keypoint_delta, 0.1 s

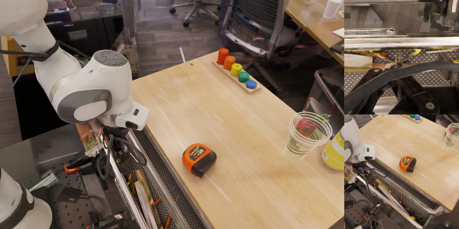R -166 640 417, -11 99 -6, -48 -1 87, 54. Camera 595, 0 74 67, 100 0 0

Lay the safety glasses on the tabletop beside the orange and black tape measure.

R498527501504501505507502497
